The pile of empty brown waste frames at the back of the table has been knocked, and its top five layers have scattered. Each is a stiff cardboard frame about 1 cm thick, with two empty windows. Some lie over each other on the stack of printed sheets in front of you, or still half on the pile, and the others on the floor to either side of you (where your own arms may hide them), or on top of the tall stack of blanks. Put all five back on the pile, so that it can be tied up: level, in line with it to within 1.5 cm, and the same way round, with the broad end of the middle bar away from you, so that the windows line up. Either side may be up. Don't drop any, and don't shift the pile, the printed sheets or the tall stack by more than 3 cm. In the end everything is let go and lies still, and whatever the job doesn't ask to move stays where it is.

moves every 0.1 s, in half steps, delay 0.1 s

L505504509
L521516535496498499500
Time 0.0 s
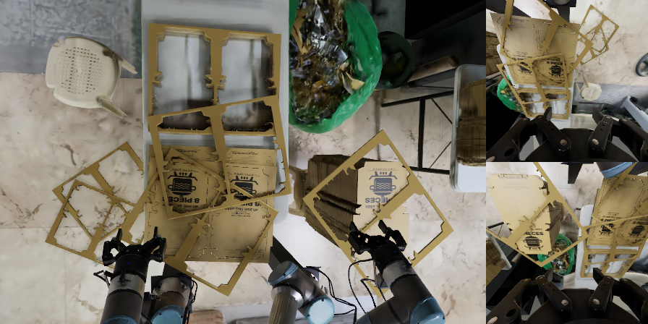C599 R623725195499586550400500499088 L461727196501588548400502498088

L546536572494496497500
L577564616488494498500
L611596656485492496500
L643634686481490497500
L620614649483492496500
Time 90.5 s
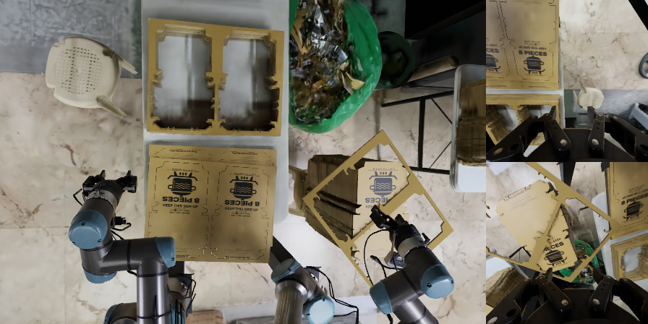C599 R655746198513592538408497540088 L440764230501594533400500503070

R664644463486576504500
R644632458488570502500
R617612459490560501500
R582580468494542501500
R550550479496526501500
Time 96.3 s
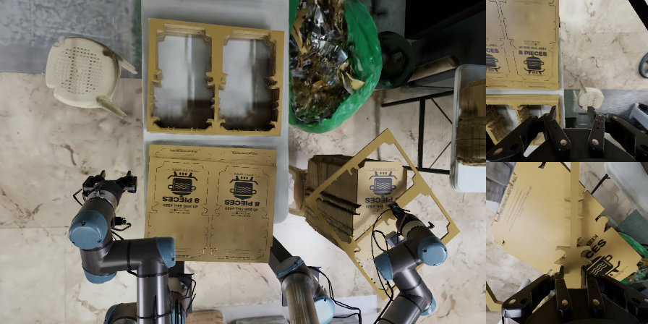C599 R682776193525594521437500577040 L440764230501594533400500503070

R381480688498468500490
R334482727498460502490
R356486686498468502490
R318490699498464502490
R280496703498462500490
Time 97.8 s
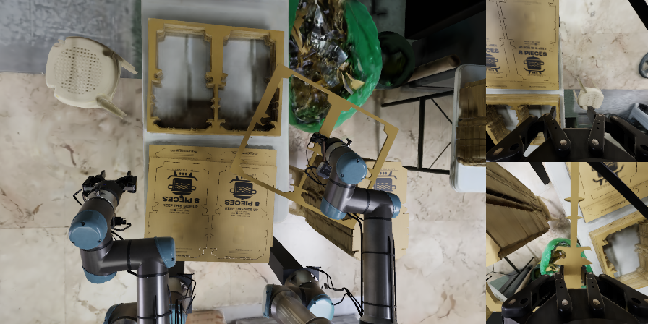C599 R610774258513595529410500543040 L440764230501594533400500503070

R479504507
R490502503
R496502501
hold
hold
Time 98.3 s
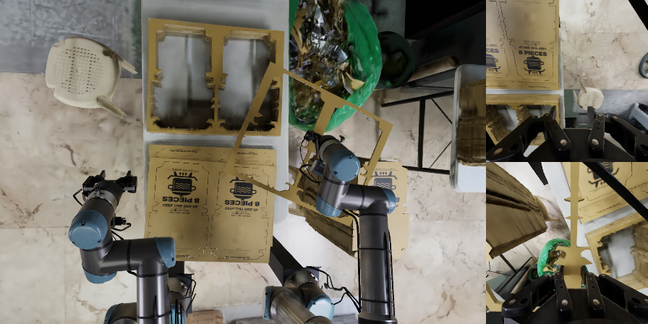C599 R605774259512595529409500541040 L440764230501594533400500503070

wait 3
R497500506
R487498526500498500490
R474496556500494500490
R452492592502490500490
R429494625502486500490
R403498655500482500490
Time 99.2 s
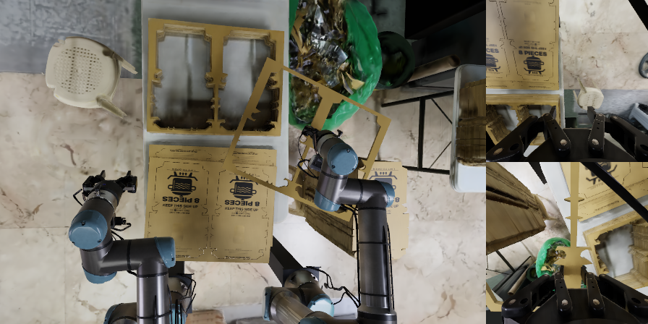C599 R602774265512595529408500539040 L440764230501594533400500503070

R377506677500480500490
R351518691500476500490
R325532694500474500490
R359530649500480500490
R344542643500478500490
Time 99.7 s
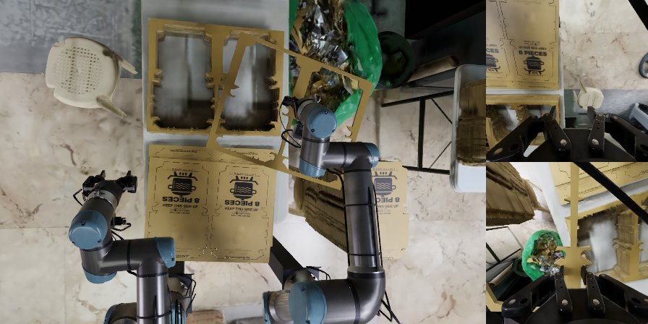C599 R586775289509595530405500530040 L440764230501594533400500503070

R329554635500478500490
R305568632500476500490
R285582625500474500490
R331568590500480500490
R331574574500480500490
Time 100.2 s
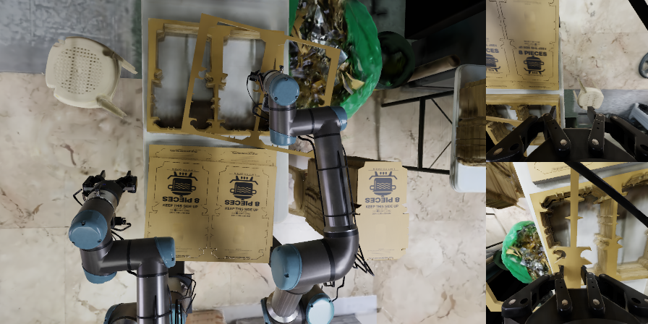C599 R561783311506595531402500518040 L440764230501594533400500503070

R336578557500480500490
R335582547500480500490
R343580536500482500490
R364572523500484500490
R397554514500488500490
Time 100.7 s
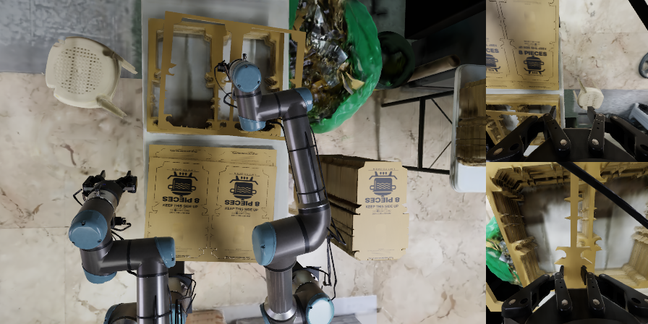C599 R533795321502595531400500507040 L440764230501594533400500503070

R432536507500492500490
R460522504
R480512501
R490506499
R496502501
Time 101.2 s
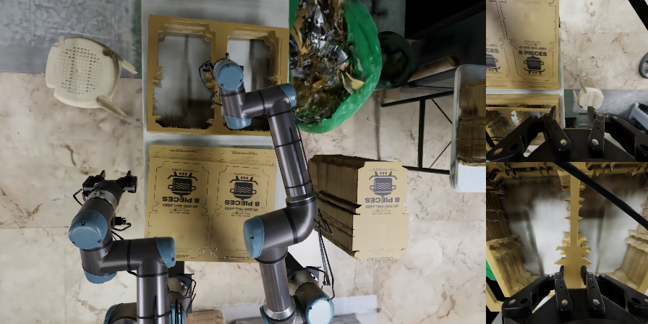C599 R523801323501595531400500503040 L440764230501594533400500503070

hold
hold
hold
R496508501
R494518501
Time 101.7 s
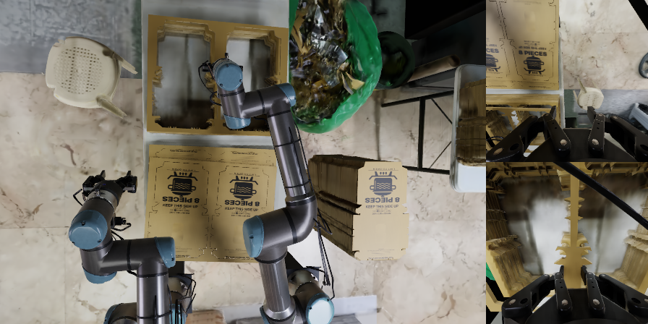C599 R522801323501595531400500503040 L440764230501594533400500503070

R492526501
R490530501
R492534501
R494538501
R496536501
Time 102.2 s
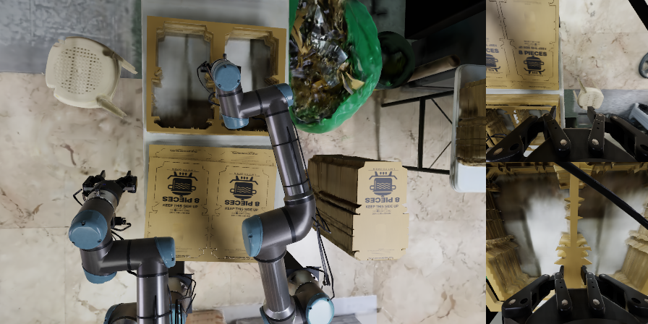C599 R521804323501595531400500503040 L440764230501594533400500503070

R498534500
R500528500
R500524500
R500516500500500500531
R502512500500500500531
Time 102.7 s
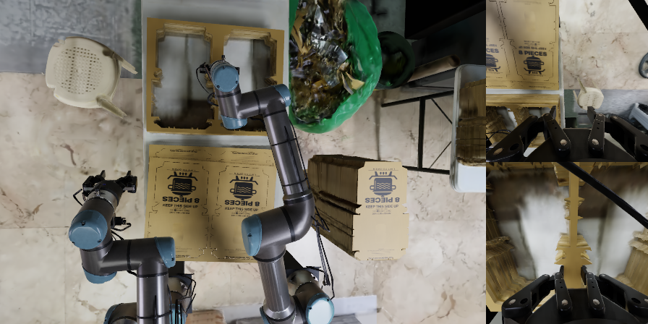C599 R521809323501595531400500503040 L440764230501594533400500503070

R502508500500500500531
R502506500500500500531
R502498500500500500530
R502492500500500500514
R502478500
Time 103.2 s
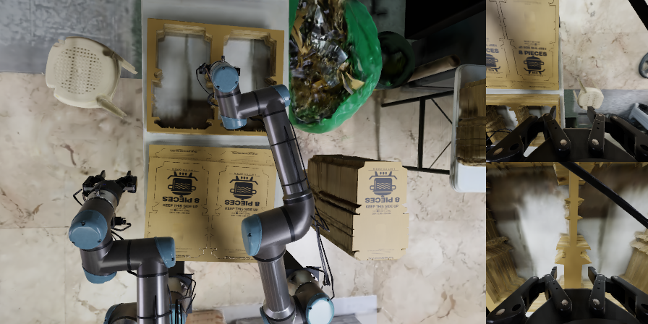C599 R521810323501595531400500502070 L440764230501594533400500503070

R502466500
R500454500
R500448500
R500444500
R500454500
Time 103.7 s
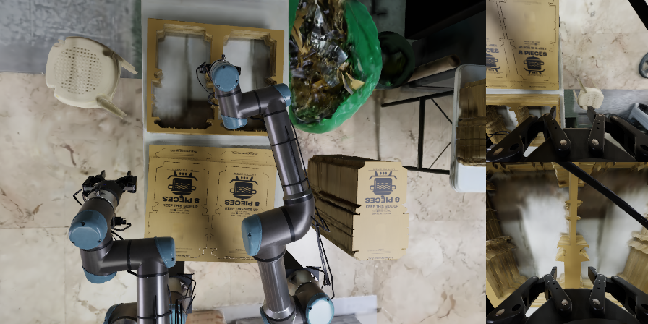C599 R521807323501595531400500502071 L440764230501594533400500503070

R500466500
R500476500
R500484500
R500488500
R500490502
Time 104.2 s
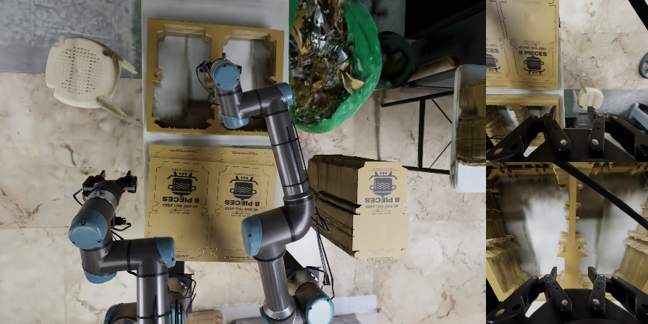C599 R521802323501595531400500502071 L440764230501594533400500503070

R500494500
R500496500
R500500500
hold
R502504500
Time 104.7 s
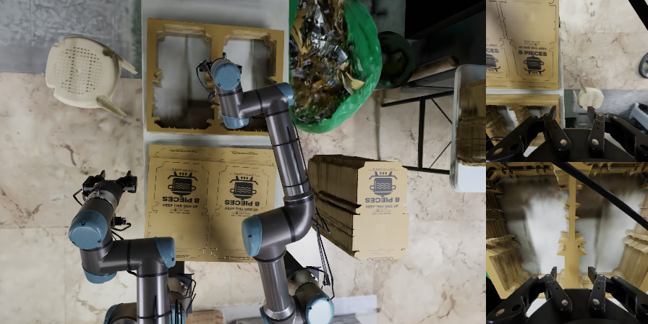C599 R521801323501595532400500502071 L440764230501594533400500503070

R502504500
R502504500
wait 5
R502496500
R514486496
R529470490
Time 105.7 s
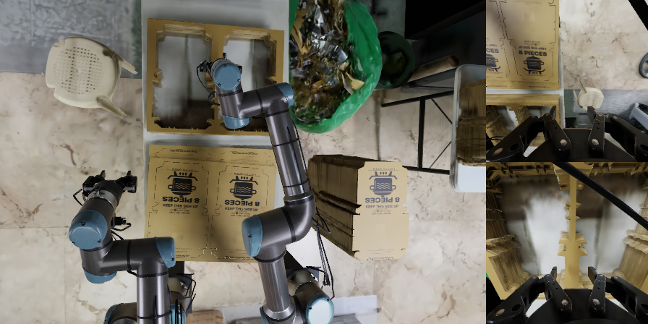C599 R521801323501595531400500502071 L440764230501594533400500503070

R550452483
R571434470
R591420457
R607408439502500500500
R620404421
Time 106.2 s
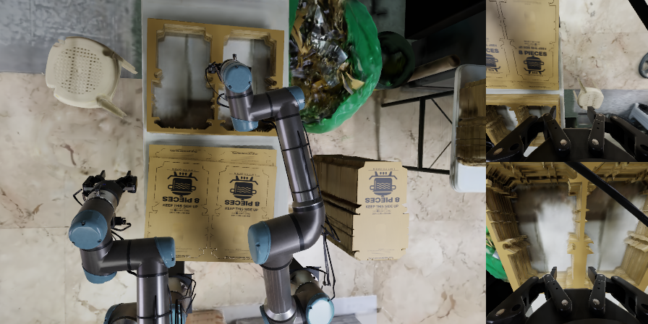C599 R528795321501595531400500502071 L440764230501594533400500503070

R628404401
R633408380
R632416364502500500500
R628428351
R621440344
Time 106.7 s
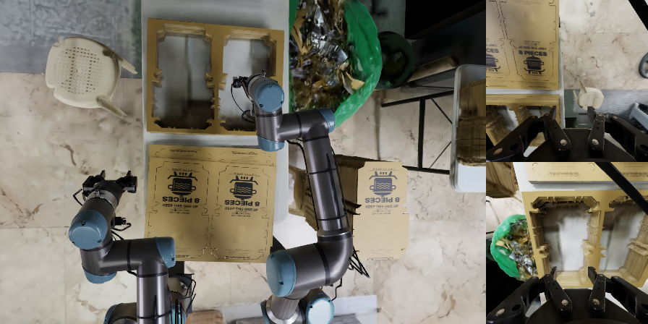C599 R546780307501595532400500502071 L440764230501594533400500503070

R611454343502500500500
R598466349
R582478363
R564486384
R544492413502500500500
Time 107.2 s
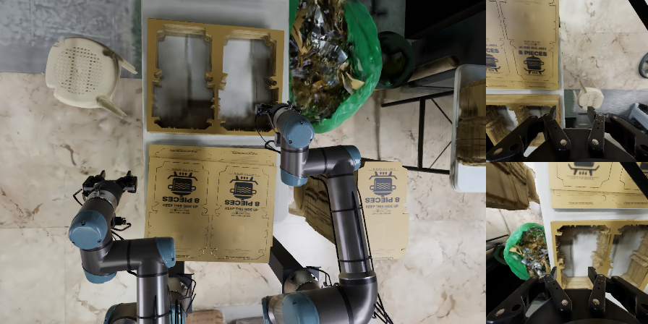C599 R565772283501594533400500502071 L440764230501594533400500503070

R528498444
R516500468
R508500483
R503502494
R501500496
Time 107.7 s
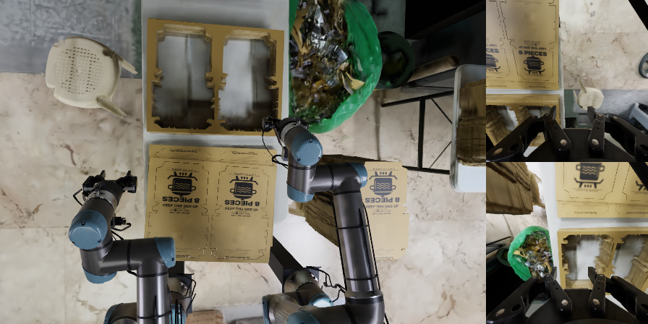C599 R569771274501594534400500503071 L440764230501594533400500503070

R500502500
hold
hold
hold
hold
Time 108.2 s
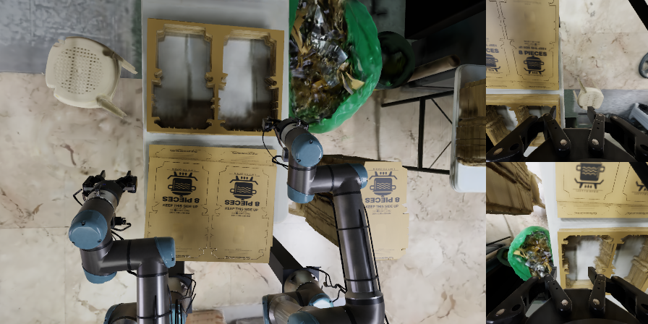C599 R569771274501594534400500502071 L440764230501594533400500503070

hold
hold
hold
hold
hold
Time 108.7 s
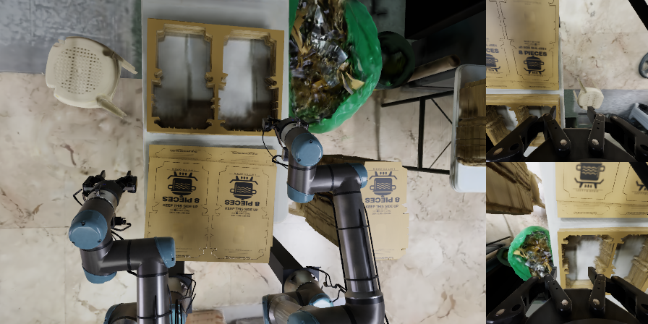C599 R569771274501594534400500502071 L440764230501594533400500503070

hold
hold
hold
hold
hold
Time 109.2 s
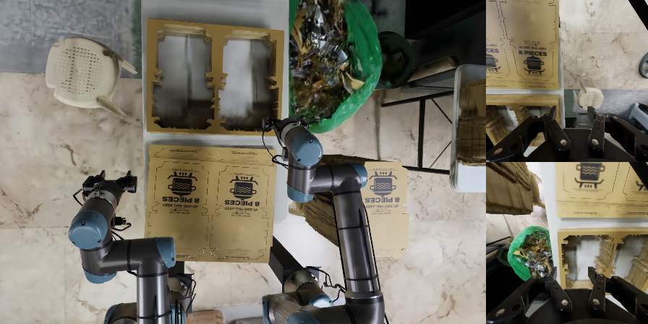C599 R569771274501594534400500502071 L440764230501594533400500503070

done
